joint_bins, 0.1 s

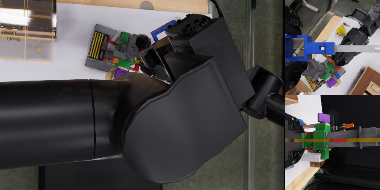R joints 100 -117 -65 -110 -63 -20 19, 410 -26 187, 23 95 -24, 97 -23 -1, 6. L joints -125 36 -91 -123 15 31 -77, 419 1 412, 36 -19 -91, -47 81 -36, 50. Camera 292 202 876, 4 -30 -95, -1 -95 30

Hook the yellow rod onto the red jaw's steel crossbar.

128 128 128 128 128 128 128 0 127 124 128 133 133 139 123 24
